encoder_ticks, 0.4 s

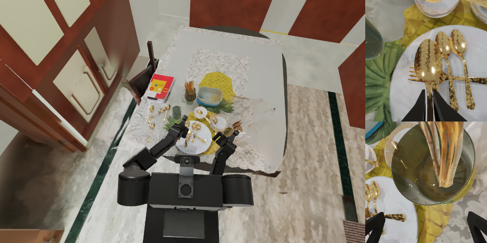R joints -2 -10 -11 -119 0 -24 81, 373 -239 119, 60 -3 -80, -52 -78 -36, 99. L joints 26 -14 -49 94 27 23 -63, 464 12 81, 54 -31 -79, -45 -89 4, 9. Camera -132 13 1248, 49 1 -87, 4 -100 1
2026,1929,1925,699,2047,1772,2971,99,2348,1891,1490,3119,2353,2308,1330,9

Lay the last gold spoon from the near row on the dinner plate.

2026,1929,1925,699,2047,1772,2971,99,2368,1972,1450,3050,2333,2251,1333,0
